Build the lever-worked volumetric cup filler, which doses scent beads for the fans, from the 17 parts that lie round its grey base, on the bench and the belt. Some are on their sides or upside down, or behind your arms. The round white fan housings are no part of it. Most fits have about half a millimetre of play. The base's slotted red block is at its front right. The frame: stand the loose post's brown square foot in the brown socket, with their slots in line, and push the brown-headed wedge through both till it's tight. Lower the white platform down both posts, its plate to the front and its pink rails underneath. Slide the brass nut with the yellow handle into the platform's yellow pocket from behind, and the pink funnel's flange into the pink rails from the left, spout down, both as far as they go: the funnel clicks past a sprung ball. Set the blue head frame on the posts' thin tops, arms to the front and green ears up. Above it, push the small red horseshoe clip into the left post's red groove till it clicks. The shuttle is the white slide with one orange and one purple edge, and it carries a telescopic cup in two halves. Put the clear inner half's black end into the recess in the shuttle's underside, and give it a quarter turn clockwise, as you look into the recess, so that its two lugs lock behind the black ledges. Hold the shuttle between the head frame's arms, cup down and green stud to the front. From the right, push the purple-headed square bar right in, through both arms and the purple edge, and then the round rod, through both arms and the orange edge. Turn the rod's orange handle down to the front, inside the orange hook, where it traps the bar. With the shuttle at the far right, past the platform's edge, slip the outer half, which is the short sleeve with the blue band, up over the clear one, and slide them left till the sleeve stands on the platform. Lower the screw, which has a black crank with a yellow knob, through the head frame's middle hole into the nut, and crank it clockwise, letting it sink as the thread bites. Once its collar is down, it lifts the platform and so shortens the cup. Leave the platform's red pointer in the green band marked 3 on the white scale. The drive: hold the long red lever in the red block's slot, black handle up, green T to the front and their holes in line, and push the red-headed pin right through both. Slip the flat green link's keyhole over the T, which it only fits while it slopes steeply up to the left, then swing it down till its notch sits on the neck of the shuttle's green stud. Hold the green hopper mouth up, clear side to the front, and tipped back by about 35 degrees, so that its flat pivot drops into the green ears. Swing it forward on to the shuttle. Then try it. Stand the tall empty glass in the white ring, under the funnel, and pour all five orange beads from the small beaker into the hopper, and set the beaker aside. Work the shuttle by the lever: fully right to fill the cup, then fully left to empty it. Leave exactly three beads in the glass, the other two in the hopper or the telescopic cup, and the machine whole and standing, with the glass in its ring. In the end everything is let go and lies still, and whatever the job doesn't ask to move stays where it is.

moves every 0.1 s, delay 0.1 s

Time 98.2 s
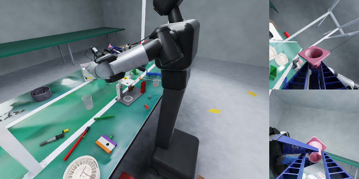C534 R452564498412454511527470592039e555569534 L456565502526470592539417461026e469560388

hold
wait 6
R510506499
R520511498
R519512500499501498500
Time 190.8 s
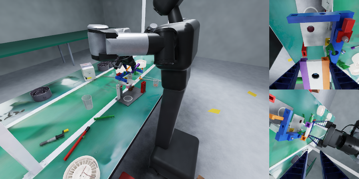C534 R507574491460546421511417446029e605532553 L492600460514597522422497562065e464527379

L499498500
hold
hold
L501499498494501504490
L503498495487502508490
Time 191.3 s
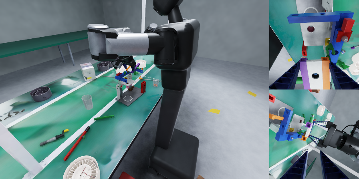C534 R507574491460546421511417446029e605532553 L492599460513597520422497563065e464527381

L504497497486503509490
L503497497486503509490e504475542
L502499496487503508490e507472539
L500499497488503509490
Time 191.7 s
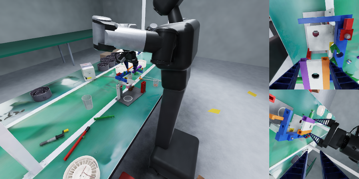C534 R507574491460546421511417446029e605532553 L494598458501600499425501566065e464521396

L500503498493501505490
L500506501
L499508500e504486503
L501507500e505481503
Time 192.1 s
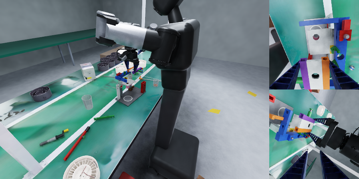C534 R507574491460546421511417446029e605532553 L494600458495600491426502567065e466517405

L497505499
L499507500
L500507500e504491504
L501507500e505488504
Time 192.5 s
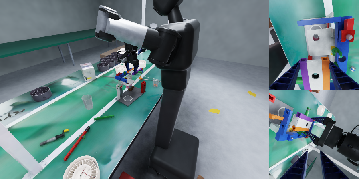C534 R507574491460546421511417446029e605532553 L494603458496600491425503566065e467513406

L499506500
L500507500
L500507500
L500507500
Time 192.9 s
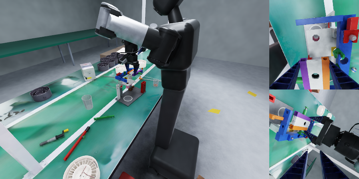C534 R507574491460546421511417446029e605532553 L494605458495599491426502567065e468511407

L499506501e502496504
L497506503e503495504
L495505503
L496504502
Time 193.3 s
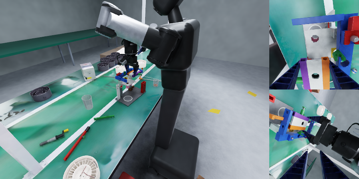C534 R507574491460546421511417446029e605532553 L493607459495599491425502567065e469510408

L498503501
L499502500
hold
hold
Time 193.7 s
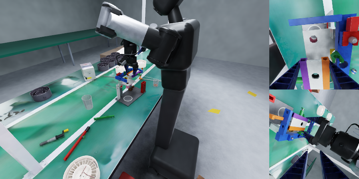C534 R507574491460546421511417446029e604533553 L492608459495599491425502567065e469511409

hold
R496505505505495502500
R492511511510489504500
R489513513512487505508
R490514513512487505508
R493515513512487505505
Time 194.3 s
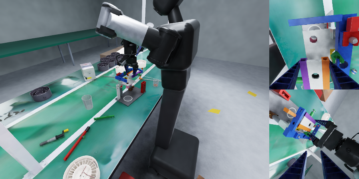C534 R505579495470556423525426437034e596537554 L492608459495599491425502567065e469511409

R494516513512487506500
R495517512512488507500
R497517512512488507500
R498516512512488506500
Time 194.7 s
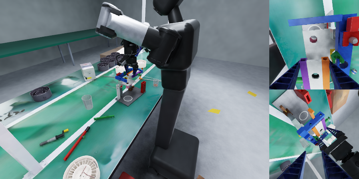C534 R503587501479568430547444432037e587541555 L492608459495599491425502567065e469511409

R497515512512488507500
R497515511512488507500
R498515511512489507500
R498514511512489507500
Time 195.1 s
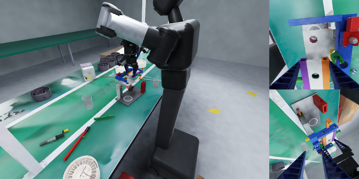C534 R502593505483577439562461432037e582542554 L492608459495599491425502567065e469511409

R499514511512488506500
R498513510512487507500
R497512511512488507500
R498512510512488506500
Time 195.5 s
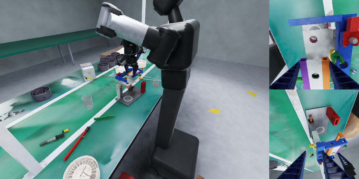C534 R501598510484586451577480439037e579542554 L492608459495599491425502567065e469511409

R498512509512487506500
R498512509512487506500
R498511510512487506500
R498511509512487506500
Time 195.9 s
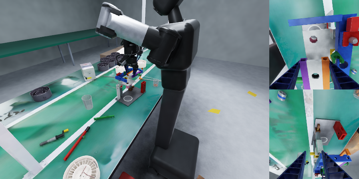C534 R500604515483592465588498453037e577541554 L492608459495599491425502567065e469511409

R497511509513487506500
R496511509512487506500
R496510509512487506500e498506499
R497511509512487505500e498507498
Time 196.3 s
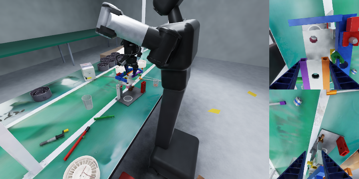C534 R498608520480596479595514472037e576542553 L492608459495599491425502567065e469511409

R497511507512487505500
R496511509512487505500
R496511508512486505500
R495511509512487505500
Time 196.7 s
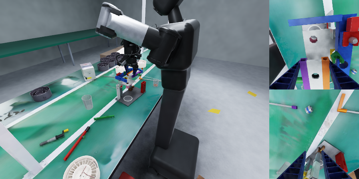C534 R496613525475597493597524495037e575543553 L492608459495599491425502567065e469511409

R495511507512487505500
R495511508512486505500
R496512507511486504500
R496513508512487504500
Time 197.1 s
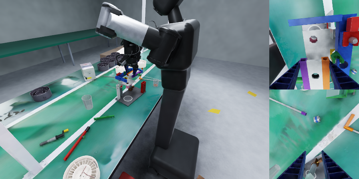C534 R493617529468594506593531519037e575544553 L492608459495599491425502567065e469511409

R495513507512487505500
R494513506511487505500
R494513507512487504500
R494514506512487504500
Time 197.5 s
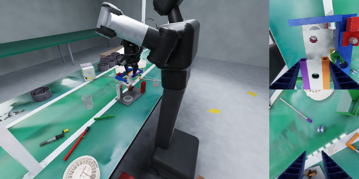C534 R490622533458590516585532542037e576547552 L492608459495599491425502567065e469511409

R494515505511486505500
R494516506511486505500e508514497
R494516507512487505500e507515497
R492516505511488506500
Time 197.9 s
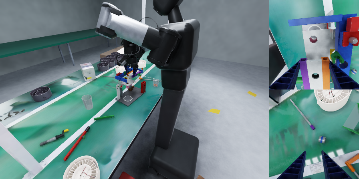C534 R486627537447582522571528564037e578551552 L492608459495599491425502567065e469511409

R493517506511488505500
R494519506511488505500
R493520506512488506500
R493523505512487506500
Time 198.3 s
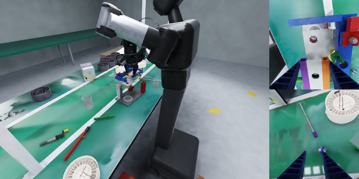C534 R481633540435572525555521581037e580556550 L492608459495599491425502567065e469511409

R493524505511487505500
R494526506511489505500
R494527506510489506500
R499519503505494503500
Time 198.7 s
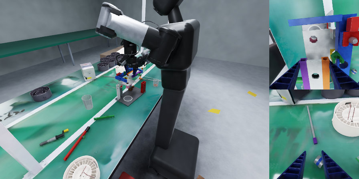C534 R476641541424560523536510593037e583564547 L492608459495599491425502567065e469511409

R500516505504496502500e506515491
R493514503505494503500
R497517505505496502500
R498509504503498502500
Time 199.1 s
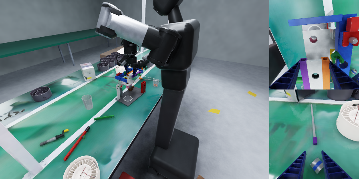C534 R475648543419555521528504596037e584570543 L492608459495599491425502567065e469511409

R499508502501499501500
R496507502502498501500
R497507502502498501500
R498506502
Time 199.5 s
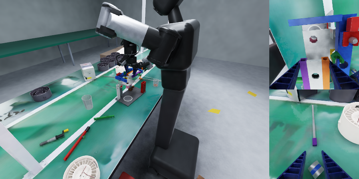C534 R473651543417552520525502597037e584573541 L492608459495599491425502567065e469511409

R498506502501499501500
R497505501
R499507503501499500500
R498504502
